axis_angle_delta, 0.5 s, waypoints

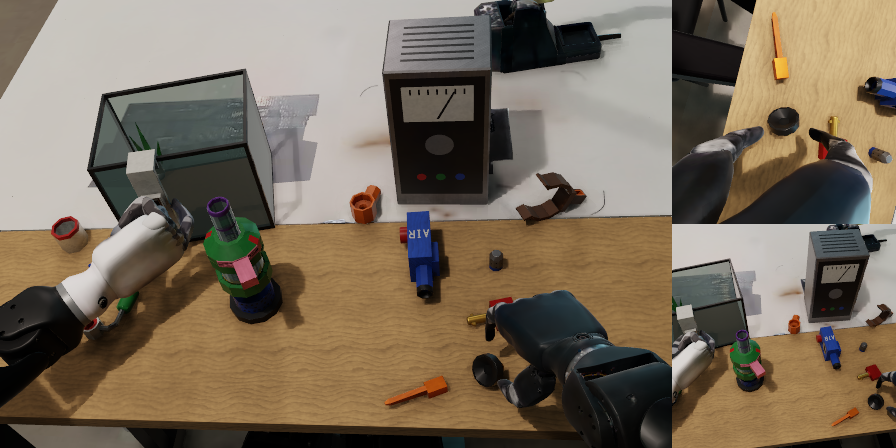R 371 -191 45, 9 42 -90, 91 34 25, 42, tips -19 71 181, -20 136 190, -26 87 129, -44 91 126, -64 96 121. L 511 230 90, 95 28 -15, 28 -96 0, 30, tips 10 94 158, 9 155 163, 19 114 109, 37 109 105, 54 114 103. Camera 12 -189 710, 60 23 -76, 19 -97 -14

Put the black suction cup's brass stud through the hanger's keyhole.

right position: 0.2 0.7 -1.8; rotation: 0.05 -0.09 0.99 4.8; gripper: 4.7; thumb: 0.0 0.1 0.0; index: 0.0 0.0 0.0
left rotation: -0.06 1.00 -0.07 0.1; gripper: 0.0; thumb: 0.0 0.0 0.0; index: 0.0 0.0 0.0; ring: 0.0 0.0 0.0
